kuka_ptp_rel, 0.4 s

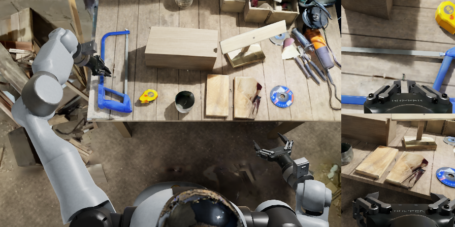R joints -120 72 71 135 19 -32 -37, 306 -337 115, 78 22 -58, 28 -96 2, 102. L joints 152 57 -57 -42 -73 -11 61, 616 316 33, 4 -39 -92, -99 -10 0, 13. Camera 67 42 1169, 30 0 -95, 0 -100 0

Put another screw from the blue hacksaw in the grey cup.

L: PTP_REL {A1 2.15, A2 0.96, A3 -0.42, A4 1.11, A5 -0.34, A6 -0.13, A7 -1.05}
L: GRIP(14.0)
